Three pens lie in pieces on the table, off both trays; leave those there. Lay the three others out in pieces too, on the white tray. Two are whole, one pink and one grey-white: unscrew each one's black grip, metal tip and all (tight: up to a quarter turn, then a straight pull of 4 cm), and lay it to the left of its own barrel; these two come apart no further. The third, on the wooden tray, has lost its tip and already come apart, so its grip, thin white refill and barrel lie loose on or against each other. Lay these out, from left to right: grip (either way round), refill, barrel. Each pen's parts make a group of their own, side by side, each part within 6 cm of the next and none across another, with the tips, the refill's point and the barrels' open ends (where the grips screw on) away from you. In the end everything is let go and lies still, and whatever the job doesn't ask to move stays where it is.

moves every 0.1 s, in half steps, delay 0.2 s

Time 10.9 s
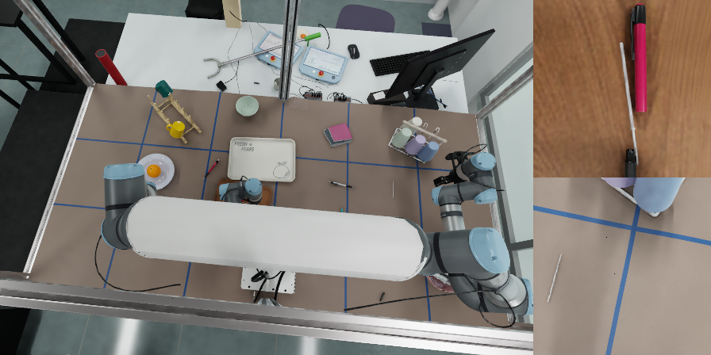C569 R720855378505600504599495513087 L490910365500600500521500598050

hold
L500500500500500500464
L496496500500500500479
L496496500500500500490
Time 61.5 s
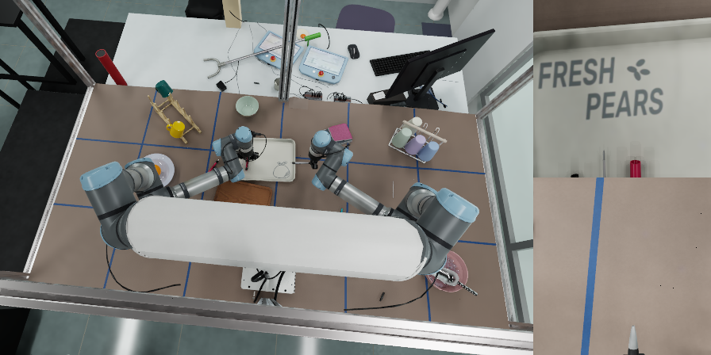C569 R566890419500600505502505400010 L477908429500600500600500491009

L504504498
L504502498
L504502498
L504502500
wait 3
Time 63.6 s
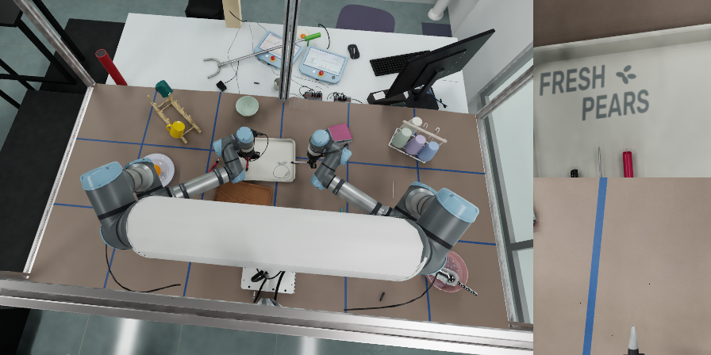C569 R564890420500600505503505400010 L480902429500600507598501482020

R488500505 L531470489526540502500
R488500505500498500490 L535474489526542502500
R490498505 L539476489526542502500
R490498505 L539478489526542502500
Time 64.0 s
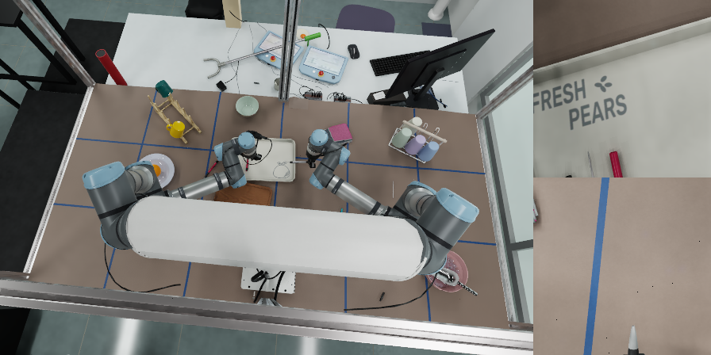C569 R563890420500600505504505400010 L483898428501598517594505466020

R490498505 L541480487526542502500
R490500505 L541482487526540502500
R488500505500498500490 L541484487526540502500
R488500505 L543484486526540502500
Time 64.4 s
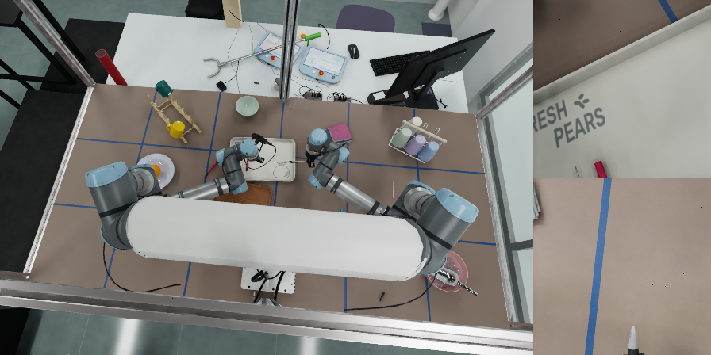C569 R562889421500600505504505400010 L488895427504596527587510451020

R488500505 L543486486526540504500
R488500505 L543486486528540504500
R488500505500498500490 L543486486528542502500
R490498505 L543484486528542502500
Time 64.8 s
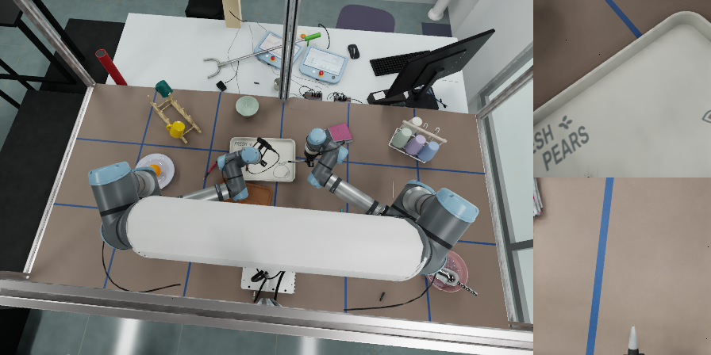C569 R561889421499600504505504400010 L494893425509593537578517439020

R490498505 L543484486526542502500
R490498505500498500490 L543484486526542502500
R490500505 L543484486526540502500
R489500507 L543484486526540502500
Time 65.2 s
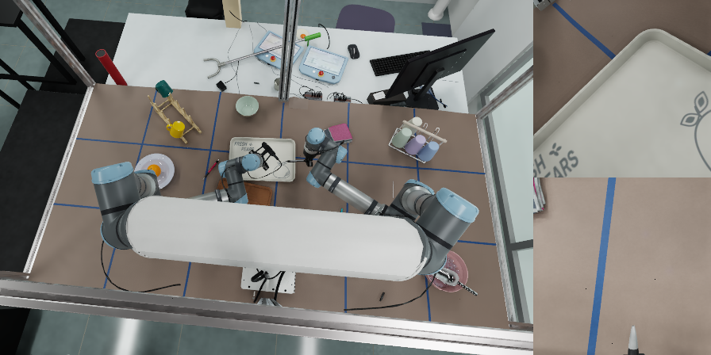C569 R560889422499600504505504400010 L499891424515588545566525429020

R488500505500498500490 L543484486526540502500
R488500505 L543484486526542502500
R488500505502498500490 L543486486528542502500
R488498505 L543486486528542502500
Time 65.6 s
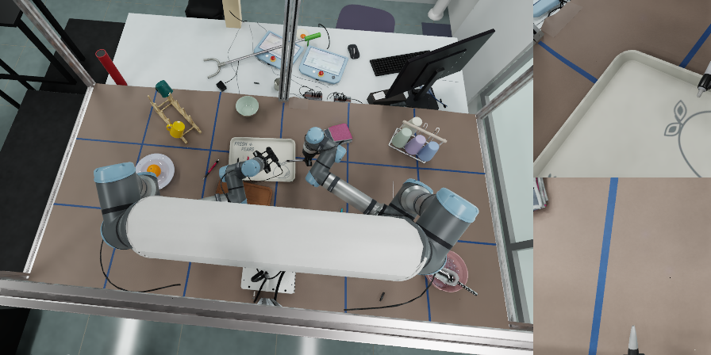C569 R558889423499600504506504400010 L505889422523583551553533422020

R489498507 L541488487526540504500
R490498505 L531492489520530502500
R490500505 L529492490520528502500
R492500505500498500490 L527492490518526502500
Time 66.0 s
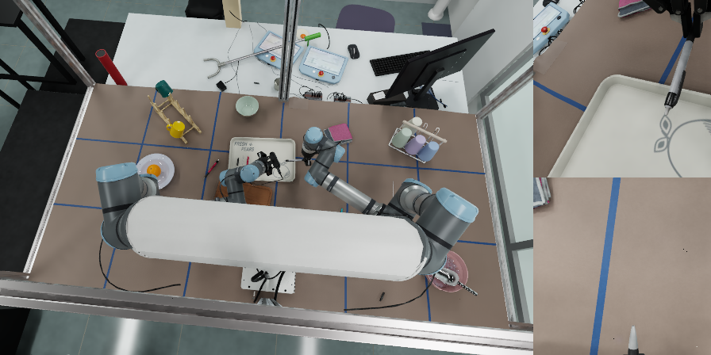C569 R557889423500600505506505400010 L510887420532577556539543419020

R492500505 L525494492516526503500
R492500505 L523494492516526503500
R492498503 L523494492516524503500
R492498503 L521494492516524501500
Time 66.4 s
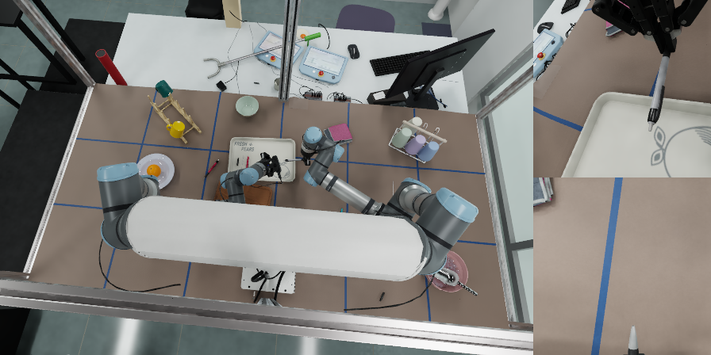C569 R556889424500600505507505400010 L514885419537573557530549418020

R494498502 L519494492514520501500
R494500502 L517494493512520501500
R494500502 L516496495510518501500
R496500502 L514496495510516501500
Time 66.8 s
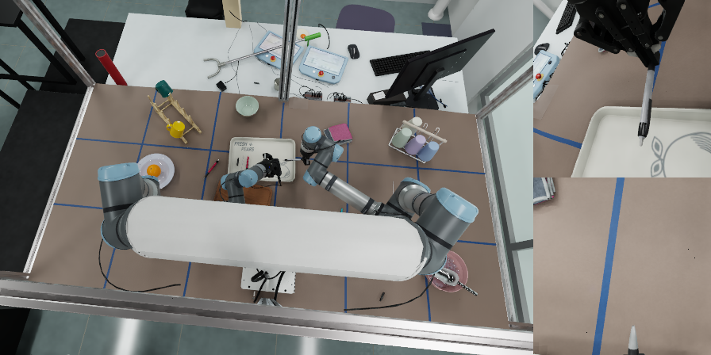C569 R556889424500600505507505400010 L517884419542569558523554419020

R496500500 L514498495510514501500
R496500500 L514498495508514501500
R496500500 L512498495508512501500
R496500500 L512498497506510501500
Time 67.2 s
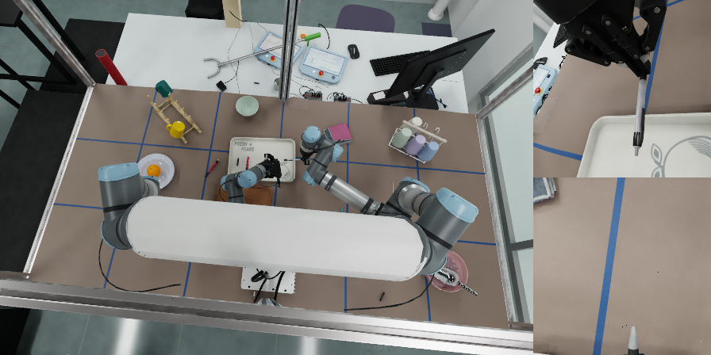C569 R555889424500600505507505400010 L518884418546567558517558420020

L510498497506510501500
R498500502500498500490 L510498497506508499500
L508498497506508499500
R498500502 L508498497504508500500
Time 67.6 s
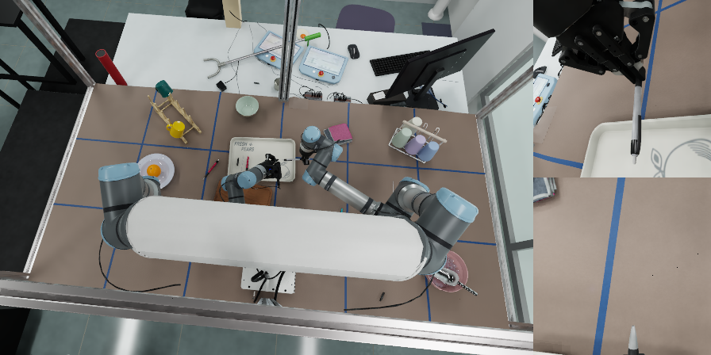C569 R555889424500600505507505400010 L520884418548566558514560421020

L508498497504508500500
L508498497504508502500
L508498495504508502500
R498498500 L508498497504508502500
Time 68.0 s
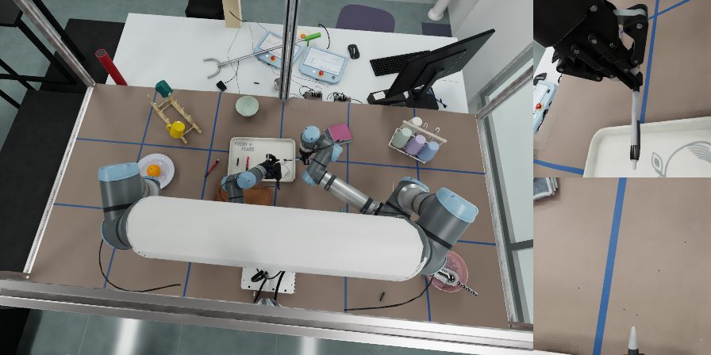C569 R555889424500600505508505400010 L521883417550565558511561422020

L508498497504508500500
R498500500 L508498495504508500500
L508498495506508499500
R498500500 L508498497504506500500
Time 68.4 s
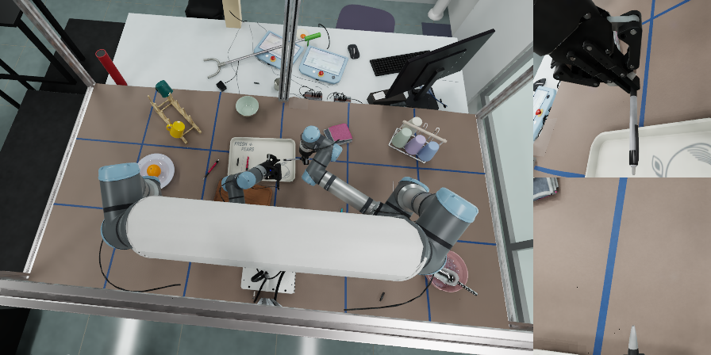C569 R554889424500600505508505400010 L522883417551564557509563423020

L506498498
hold
hold
hold
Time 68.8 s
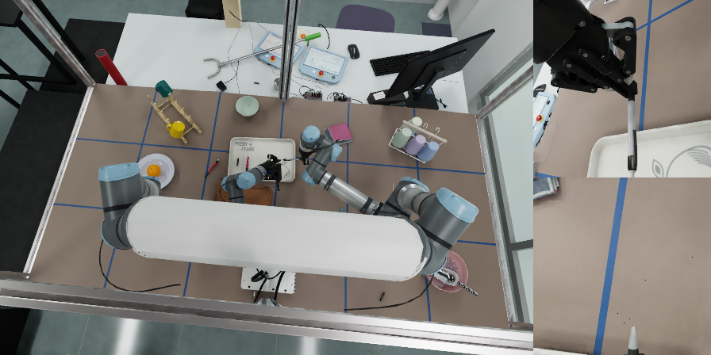C569 R554889424499600505508505400010 L523882417552563557507564423020

hold
L510502501500500500508
L522504502500500500508
L533504505500500500508
L541504507500500500508
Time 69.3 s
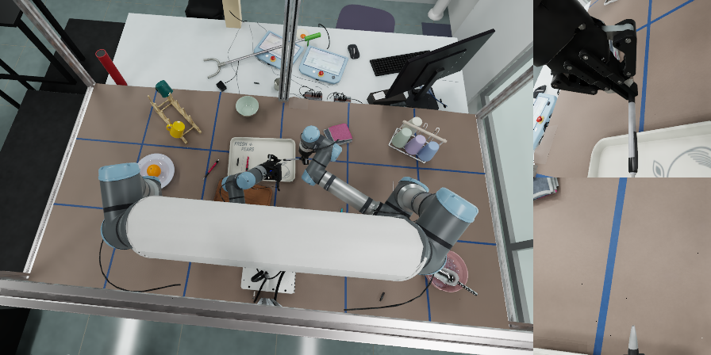C569 R554889424500600505508505400010 L523882417553563557507564423020

L543504508
L545504508
L545504508
L545504508
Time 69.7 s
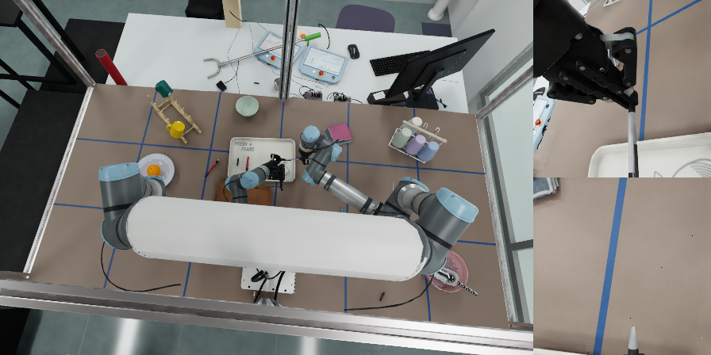C569 R554889424500600505508505400010 L528883417553563557507564423028

L547504508
L545504506
L535502505
L533502505
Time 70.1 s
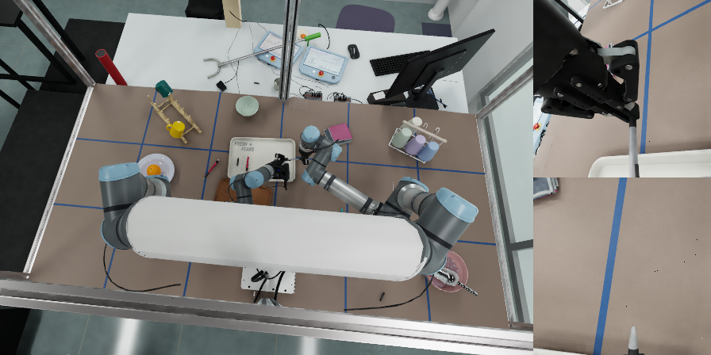C569 R554889424500600505508505400010 L534884418553563557507564423028

L531502505
L529504506
L527504508
L527504508
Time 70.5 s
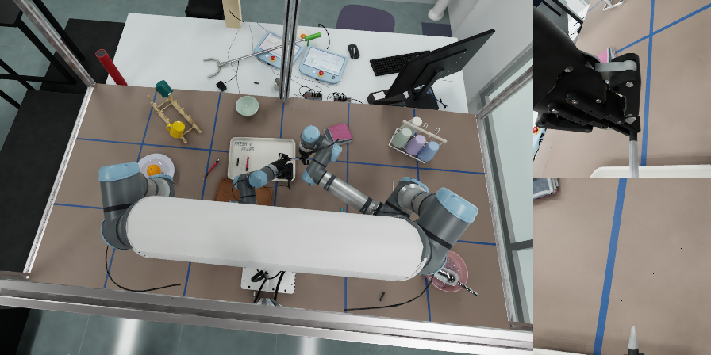C569 R554889424500600505508505400010 L537884419553563557507564423028

L525506508
L523504508
L519506508
L515506509
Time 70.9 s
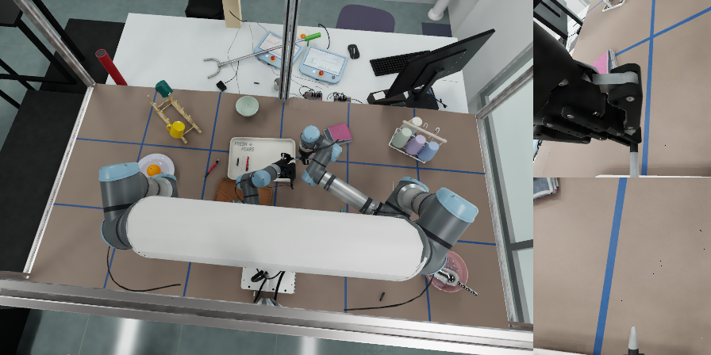C569 R554889424500600505508505400010 L541885420553563557507564423028

L513506509
L511506509
L509506509
L507506511
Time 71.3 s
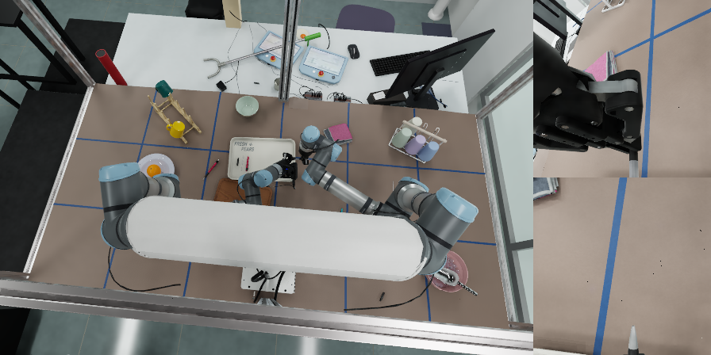C569 R554889424500600505508505400010 L543885420553563557507564423028

L505504510
L503504510
L501504510
L501504510
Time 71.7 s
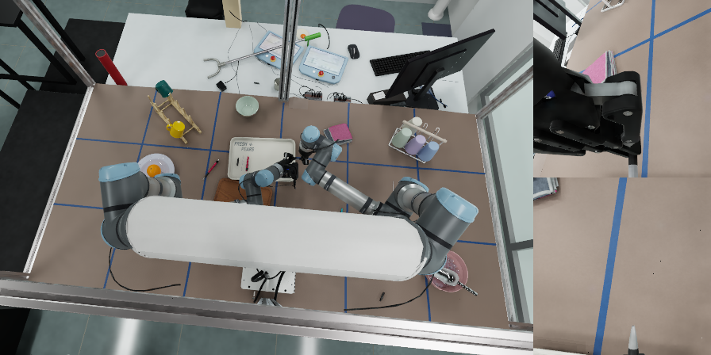C569 R554889424500600505508505400010 L544886421553563557507564423028

L499504510
L499504510
L499504510
L499504510
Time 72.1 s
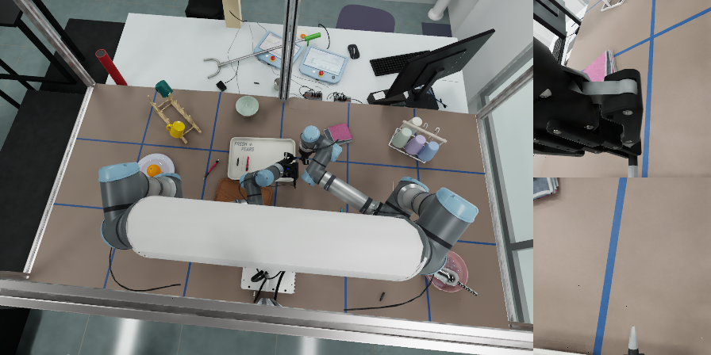C569 R554889424500600505508505400010 L544887422553563557507564423028

L499504510
L499504510
L497504510
L497504510
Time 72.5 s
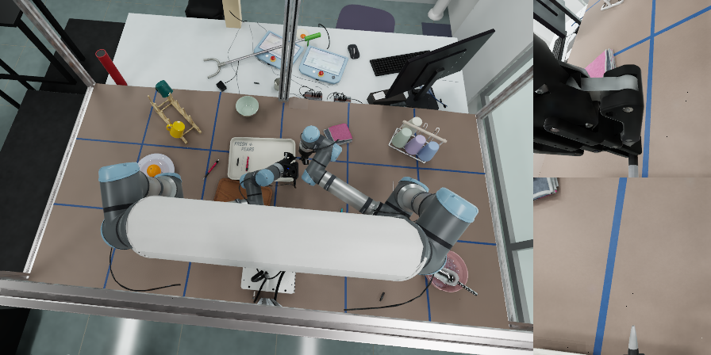C569 R554889424500600505508505400010 L544888422553563557507564423028

L497502508
L499500506
L499500506
L499498506
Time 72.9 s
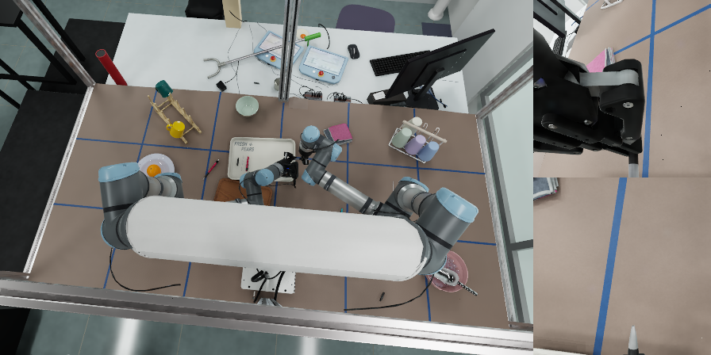C569 R554889424500600505508505400010 L544889423553563557507564423028

L499498506
L498498504
hold
hold
hold
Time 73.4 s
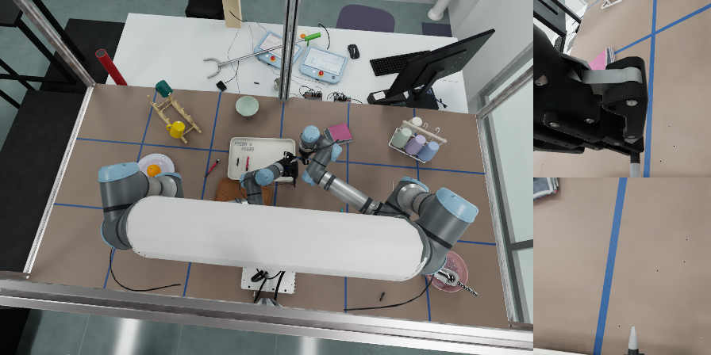C569 R554889424500600505508505400010 L543888423553563557507564423028

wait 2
L500500500500500500473
L500500500500500500473
L500500500500500500473
hold
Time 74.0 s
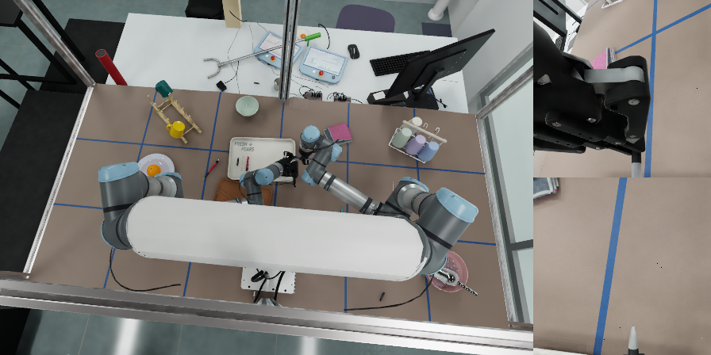C569 R554889424500600505508505400010 L543888424553563557507564423028

L500500500500500500486
L500500500500500500491
L500500500500500500491
L500500500500500500491
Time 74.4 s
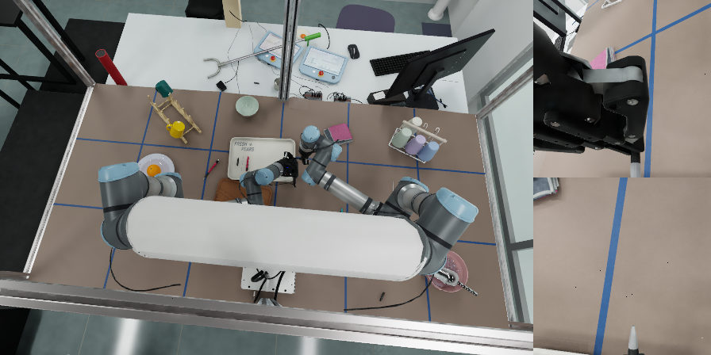C569 R554889424499600505508505400010 L543888423553563557507564423010

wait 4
R500500500516500501490 L500500500484500499491
R500500500532500501490 L500500500468500497491
R500500502549500504490 L500500500451500496491
R500500500559500505490 L500500500441500495491
R500500500565500507490 L498498500437500495491
R500498500567500506490 L498498500433500496491
R500498500569500506490 L498498500433500494491
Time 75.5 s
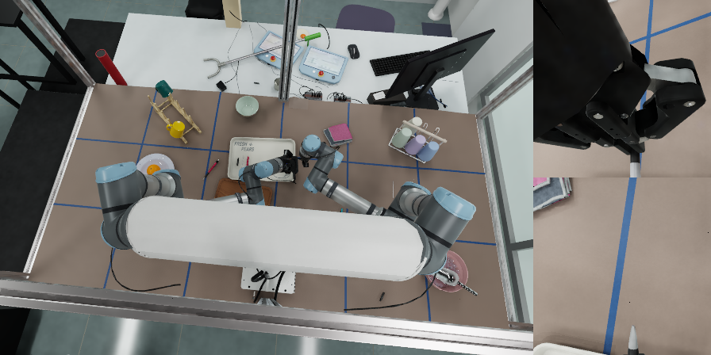C569 R554889425498597525508525404010 L543889423554572543508547412010

R502498500569500506490 L500498500431500494491
R502498500569500506490 L500498500431500494491
R502496498569500506490 L500496500431500494491
R502496498569500506490 L500496498431500494491
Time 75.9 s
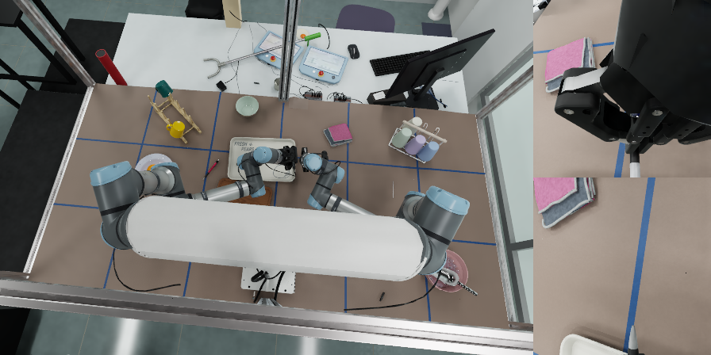C569 R554889425496586551508551415010 L543889424556580522509521402010

R500496498569500506490 L500496498431500494491
R502496498553500506490 L496496498448500496491
R502496498537500505490 L494496499464500497491
R504498498520500502490 L486496497480500500491
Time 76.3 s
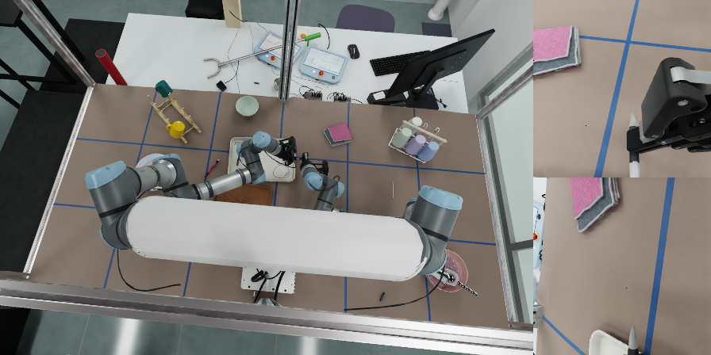C569 R554889425494568573506573432010 L543889424558581499509492401010

R508498497510500501490 L482498498490500499491
R510500499 L478500498
R510502499 L478500498
R510502499 L476500498
